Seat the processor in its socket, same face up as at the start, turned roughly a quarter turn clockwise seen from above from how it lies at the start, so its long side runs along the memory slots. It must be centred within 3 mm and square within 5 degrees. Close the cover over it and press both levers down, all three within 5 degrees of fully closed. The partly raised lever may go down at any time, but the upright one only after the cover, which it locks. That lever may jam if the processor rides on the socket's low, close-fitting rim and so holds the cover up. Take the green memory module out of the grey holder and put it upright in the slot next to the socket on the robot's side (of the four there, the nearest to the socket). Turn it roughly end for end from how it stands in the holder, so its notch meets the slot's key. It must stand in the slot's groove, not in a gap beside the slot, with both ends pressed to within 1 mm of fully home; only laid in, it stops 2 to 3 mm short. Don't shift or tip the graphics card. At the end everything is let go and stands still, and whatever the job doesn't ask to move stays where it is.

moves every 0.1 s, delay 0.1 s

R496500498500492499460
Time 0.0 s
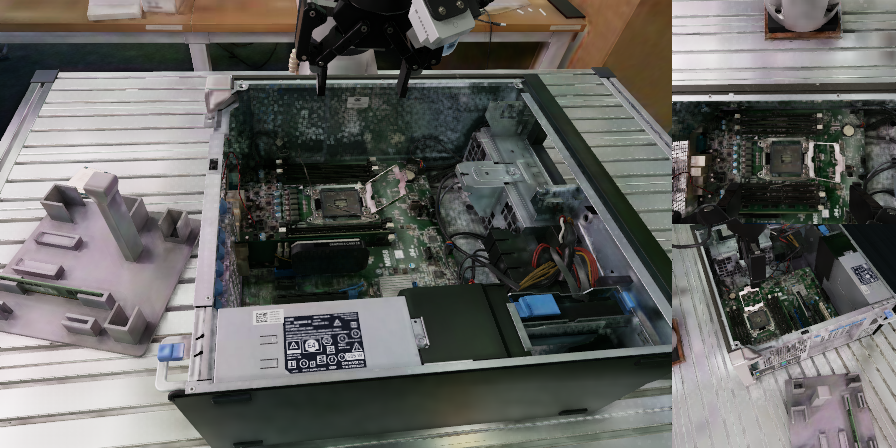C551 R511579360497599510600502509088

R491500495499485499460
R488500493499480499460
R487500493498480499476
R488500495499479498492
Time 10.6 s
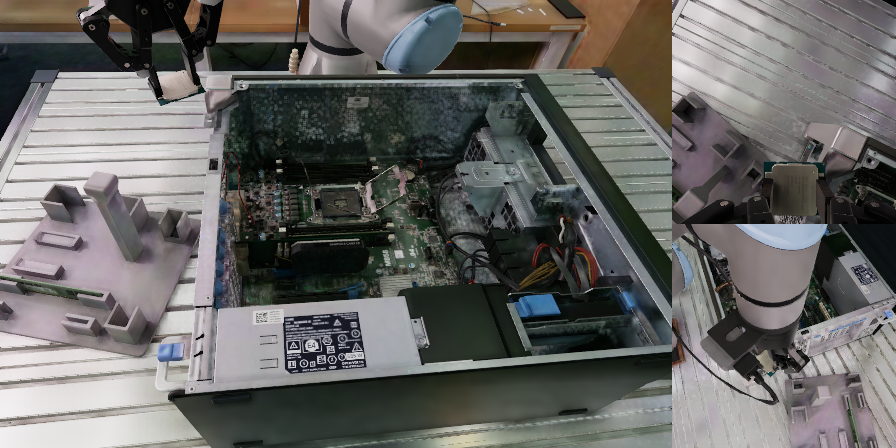C551 R461577361502600506587495550038

R552460509501521501490
R551459511502521501490
R544464513502520500490
R538468512501520500490
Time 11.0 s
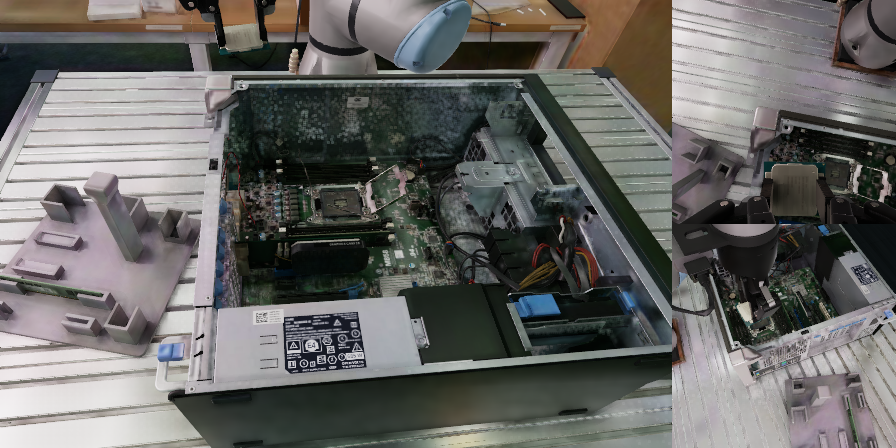C551 R480563364503600508597495525038

R521482507500512500490
R509491502500505500490
hold
hold
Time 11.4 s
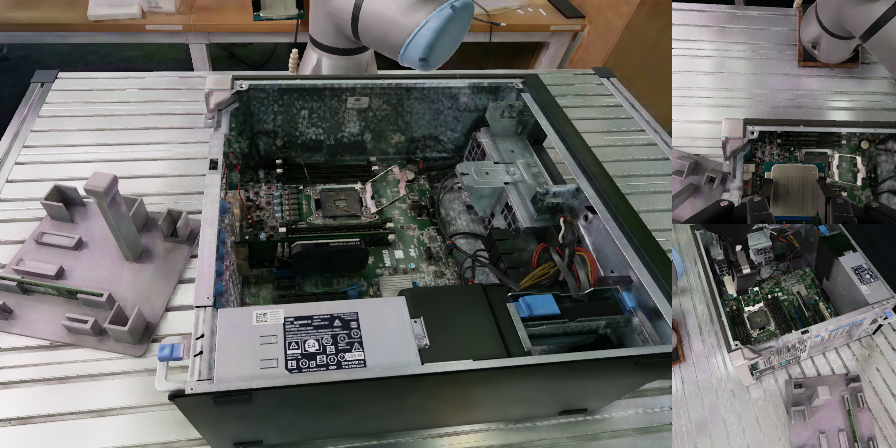C551 R488557367505600508599494512038

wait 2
R500504498
R500516492
R502535485
R507553480
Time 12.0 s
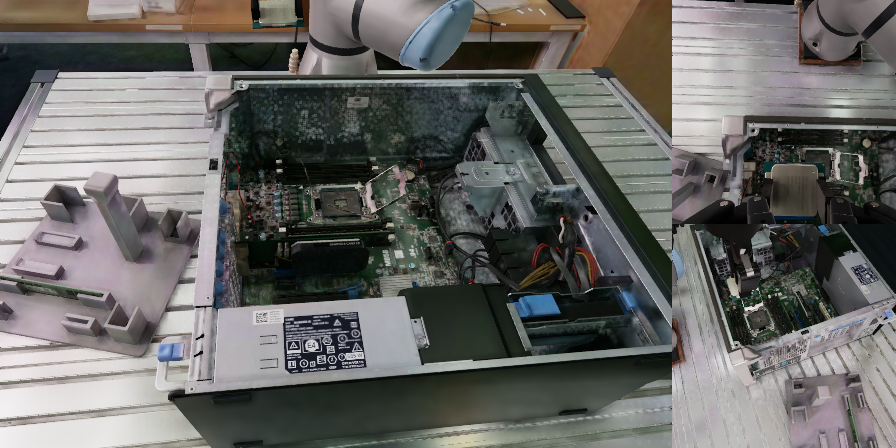C551 R488560365505600508599495512038

R512566479
R519575481
R525580486
R530580493
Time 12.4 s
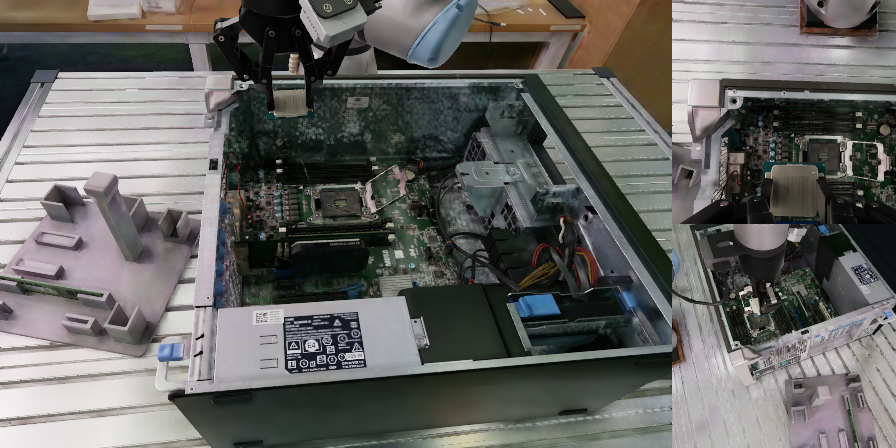C551 R492584357505600508599495512038

R533575501
R533566507
R530554511
R524541512
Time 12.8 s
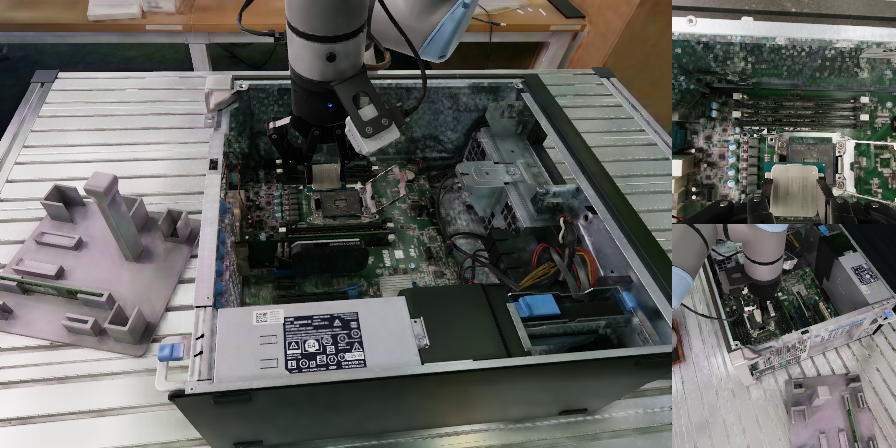C551 R504611357505600508599494512038

R516525509
R507511505
R502503502
hold
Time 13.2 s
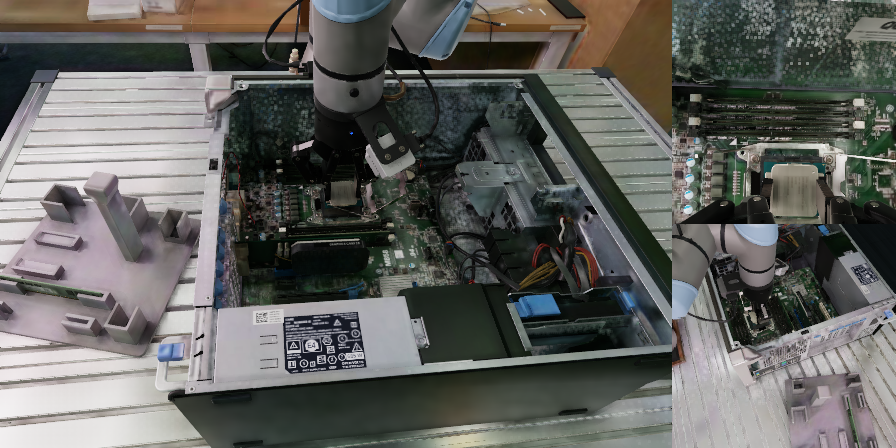C551 R509619360505600508599494512038

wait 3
R500501500
R500502499
R500503499
R500503500
R500503500
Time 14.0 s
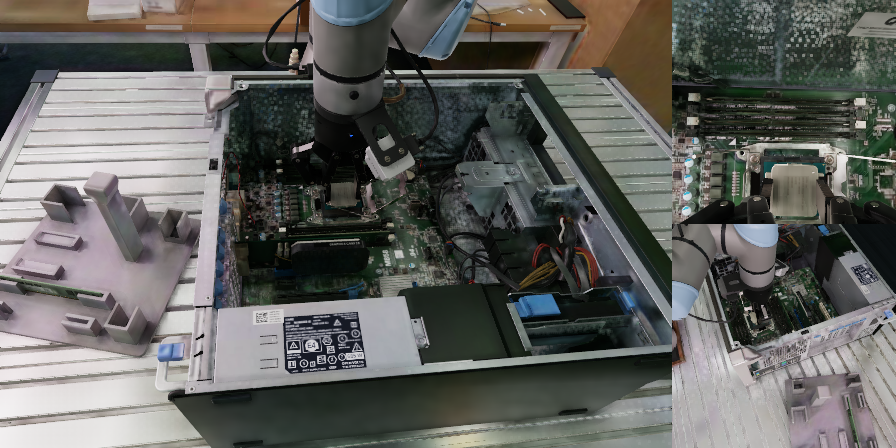C551 R509620360505600508599494512038

R500503500
R500503500
R500503500
R500503500
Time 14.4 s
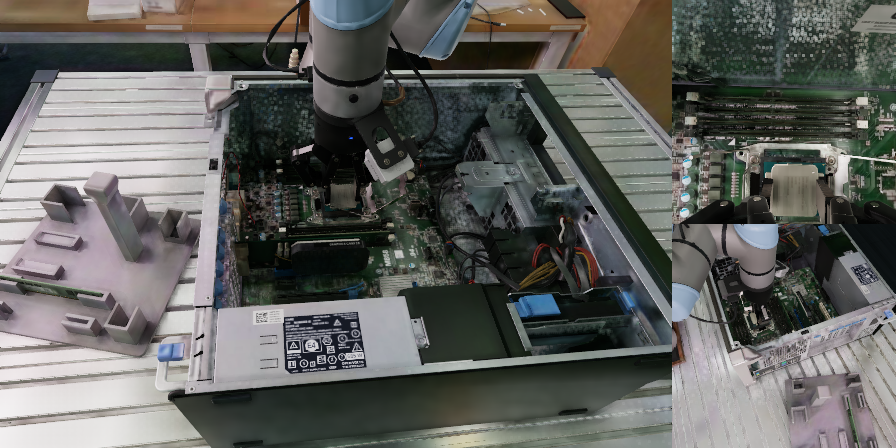C551 R509621360505600508599494512038

R500503500
R501502501
R501502501
R500502500
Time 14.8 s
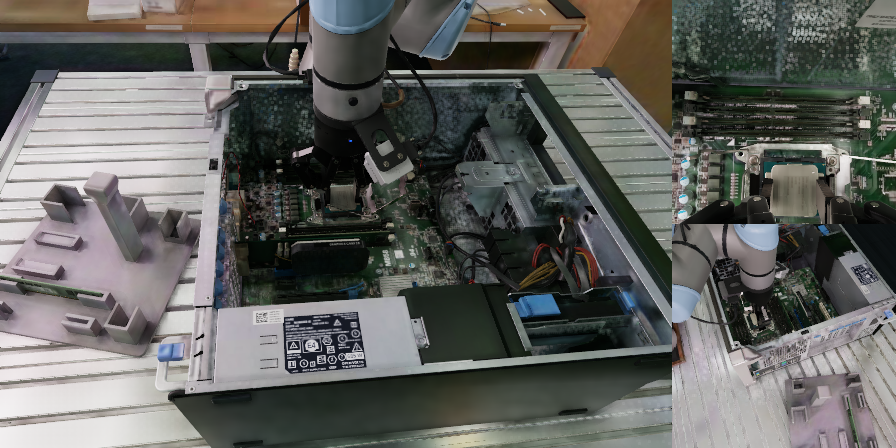C551 R509622360505600508599494511038

hold
R500501500499500501490
R500501500
R500501500498500501490
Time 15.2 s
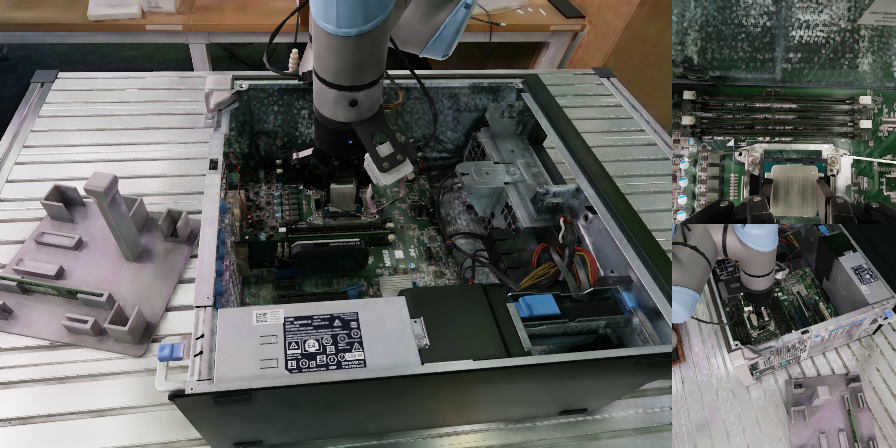C551 R509622360504600508599495511038

R499501499498500501490
R500501499497500502490
R499501499497500502490
R500501500497500502490
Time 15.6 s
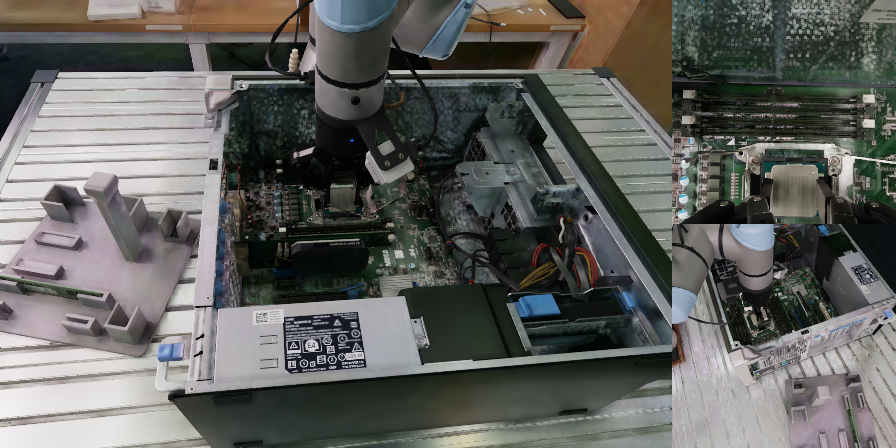C551 R509622359503600505599497512038

R500501500497500501490
R500501500497500501490
R500501500497500501490
hold
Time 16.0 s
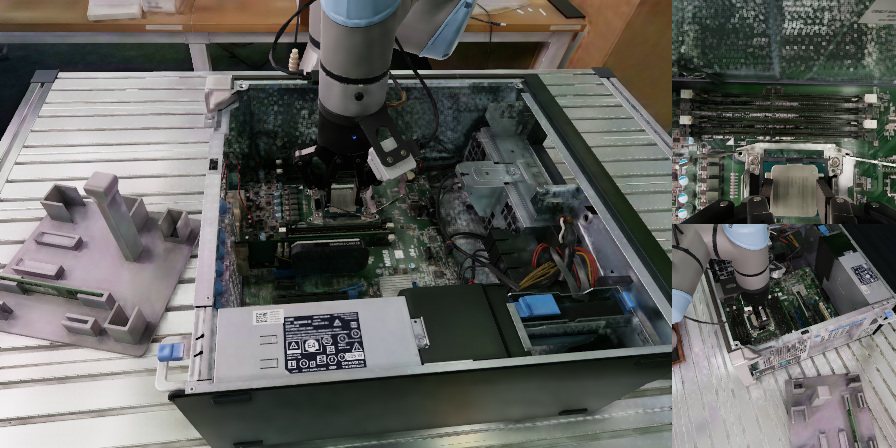C551 R509623359501600502599498512038

R500500500498501501490
hold
hold
hold
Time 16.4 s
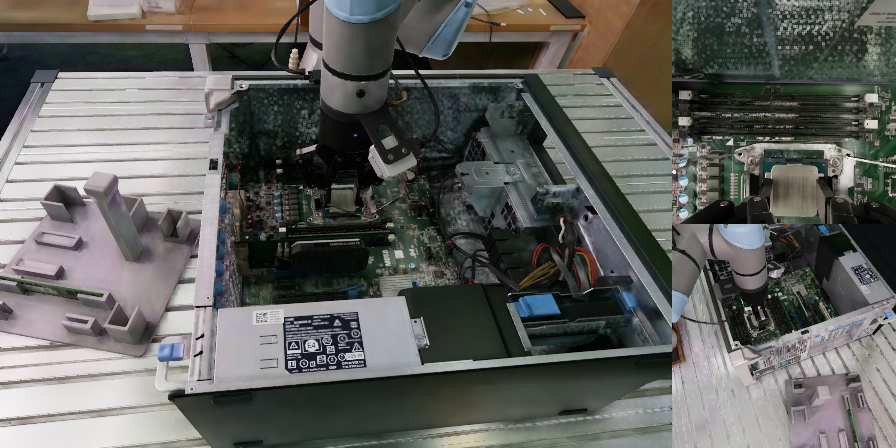C551 R509623360501600500599499511038

hold
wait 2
R500500500500500500514
R500500500500500500507
R500500500500500500507
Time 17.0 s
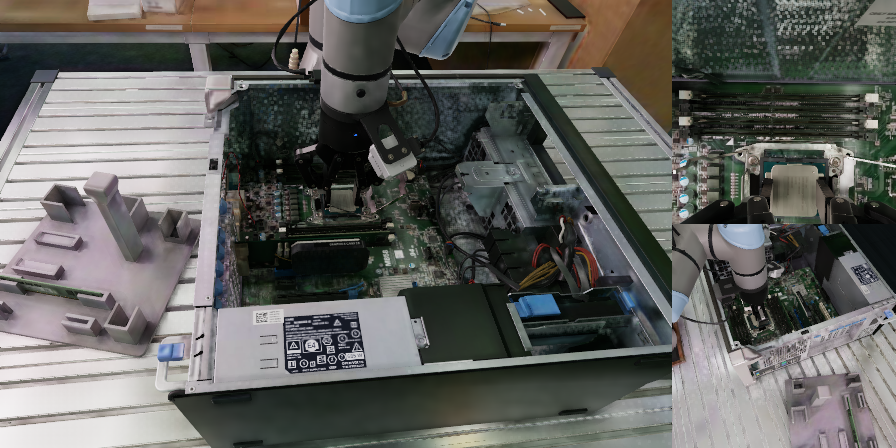C551 R509623359500600500599500511041

hold
hold
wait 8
R501497501
R502493501
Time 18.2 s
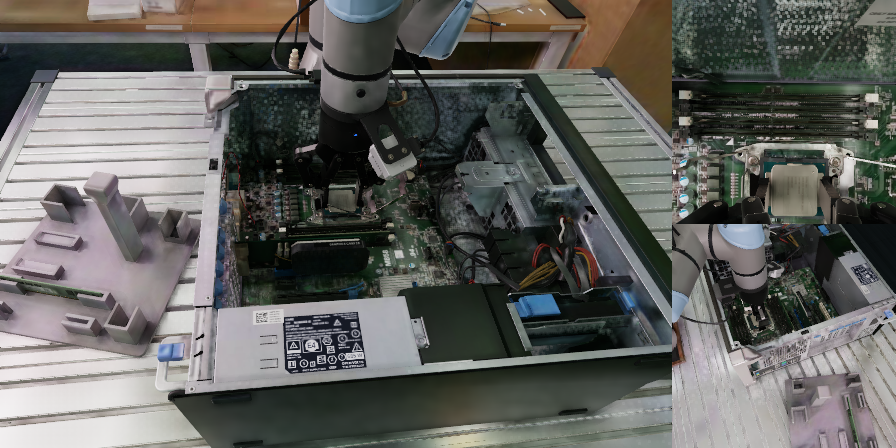C551 R509623360500600500599500511045

R508486501
R512481500
R522477501
R528476503
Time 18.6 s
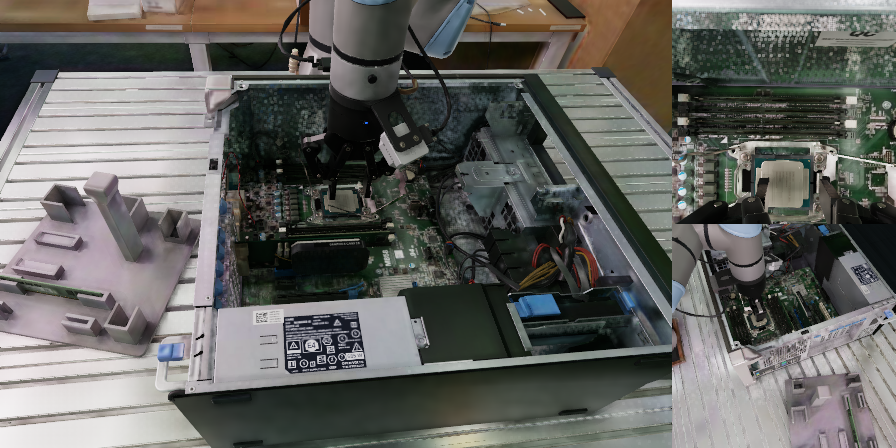C551 R512618360500600500599500511045

R534475503
R534476503
R531479503
R528482503
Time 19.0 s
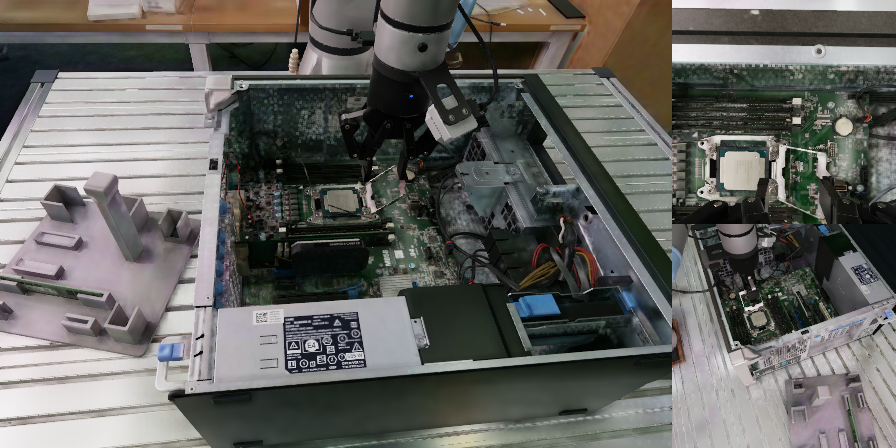C551 R524609361500600500599500511045

R516489501
R507495500
hold
hold
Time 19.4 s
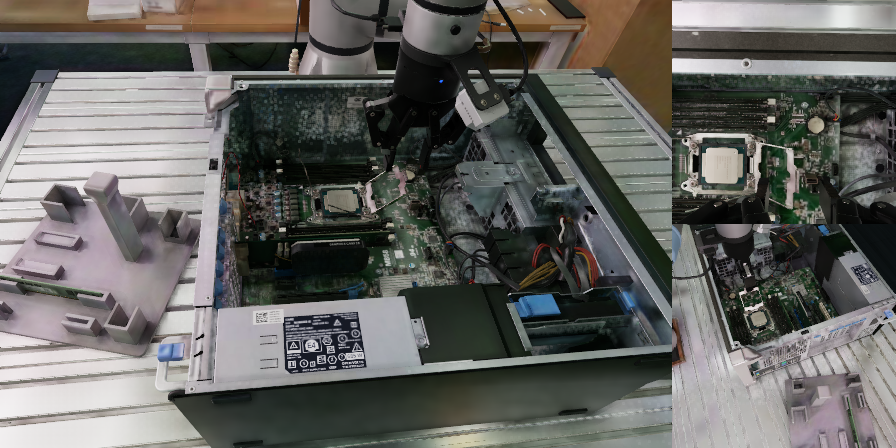C551 R530606362500600500599500511045

R501506499501500500480
R502512499501500500480
R502513500501500500480
R499512501
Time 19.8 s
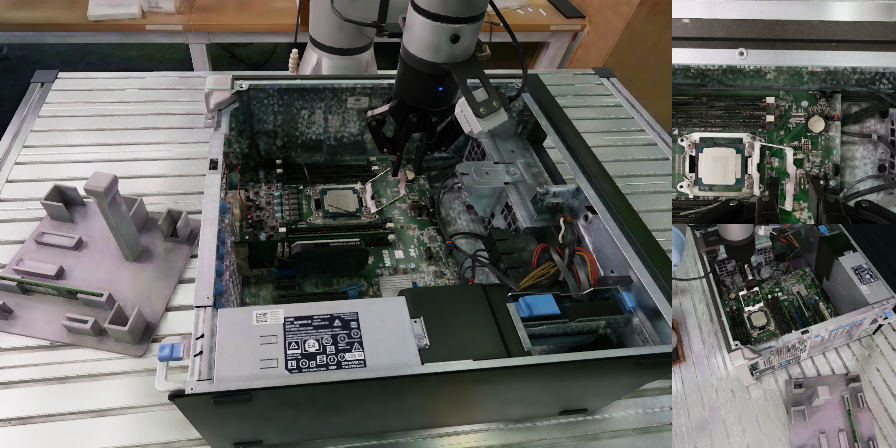C551 R530608362500600500599500511026

R497512500
R491507499
R488499499
R487494499
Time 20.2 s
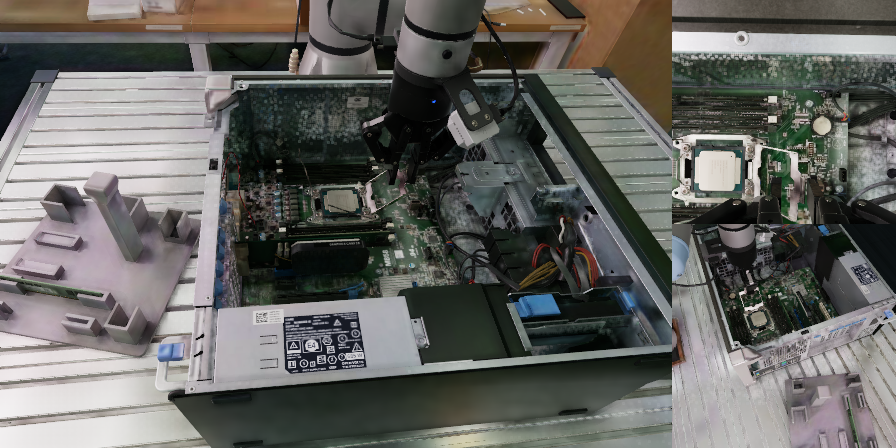C551 R528611362500600501599500511024

R487493498
R486493498
R486493498
R486493498
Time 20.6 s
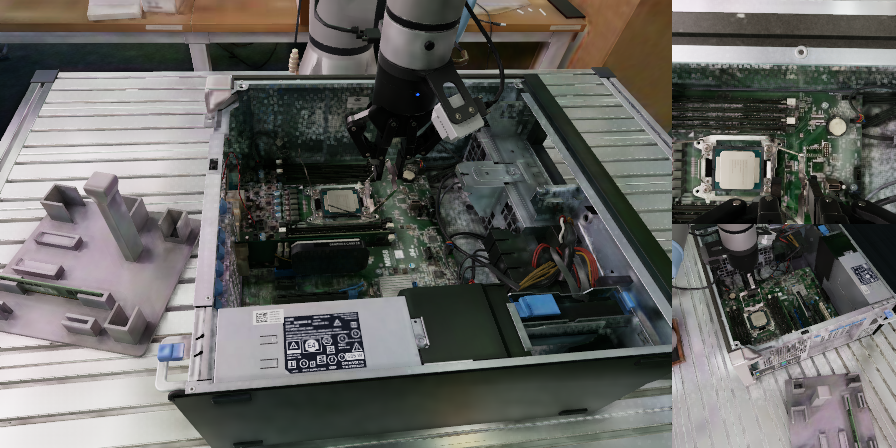C551 R524609361500600501599499511024

R485494497
R485495497
R485497498
R484498498
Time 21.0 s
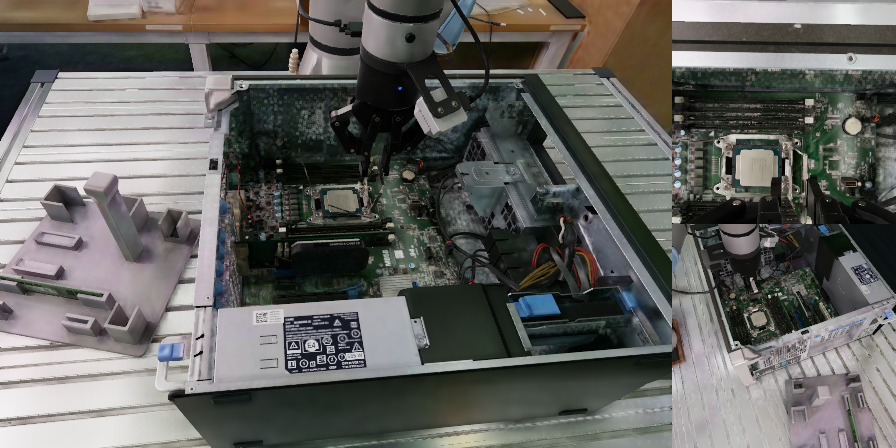C551 R518607361500600501599499511024

R483499498
R489499498
R491503498
R490507498
